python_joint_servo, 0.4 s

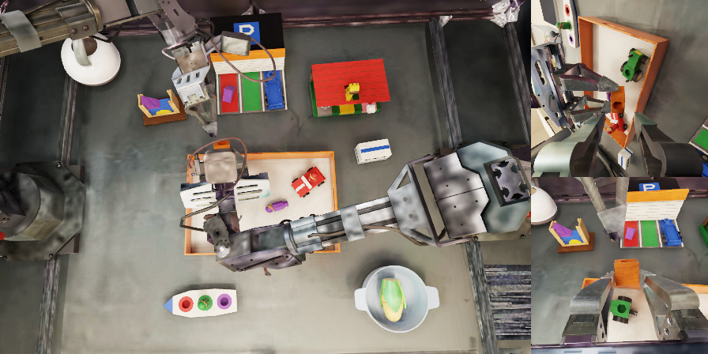R joints 12 43 -18 -62 81 117, 80 66 102, 87 12 -48, 11 -99 -4, 30. L joints 38 19 6 -41 83 39, 127 81 136, -63 -30 -72, 72 11 -68, 32. Camera -108 -17 725, 22 1 -98, -4 -100 -2
right.servo_j([0.211, 0.749, -0.309, -1.079, 1.410, 2.044])
right.gripper.move(0.030)
left.servo_j([0.670, 0.331, 0.104, -0.724, 1.440, 0.677])
left.gripper.move(0.032)

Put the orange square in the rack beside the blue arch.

right.gripper.move(0.019)
left.servo_j([0.666, 0.336, 0.110, -0.729, 1.442, 0.682])
left.gripper.move(0.033)
